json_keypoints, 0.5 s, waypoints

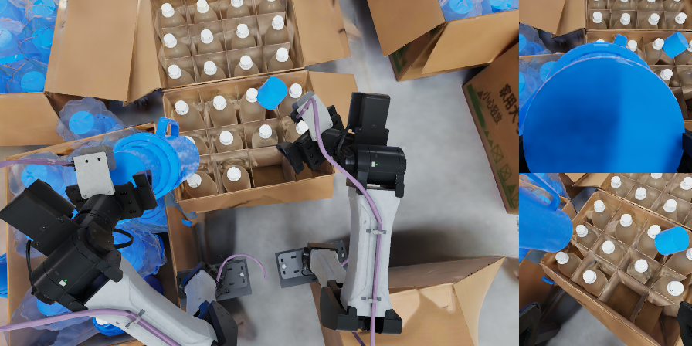R 290 -124 791, 55 46 -70, 55 -83 -11, 90. L 243 228 839, 67 -8 -74, -3 -100 8, 86. Camera 83 -5 1397, 22 -4 -97, -18 -98 0
{"right": {"points": [223.9, -178.6, 874.4, 259.9, -78.3, 796.6, 320.1, -169.1, 784.6]}, "left": {"points": [162.7, 237.7, 927.3, 241.8, 175.8, 842.9, 244.8, 281.0, 834.7]}}

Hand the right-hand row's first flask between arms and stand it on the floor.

{"right": {"points": [263.0, -159.0, 871.1, 254.7, -37.8, 819.8, 354.8, -82.2, 815.8]}, "left": {"points": [236.6, 177.6, 916.4, 279.0, 86.7, 843.2, 323.9, 132.8, 840.3]}}
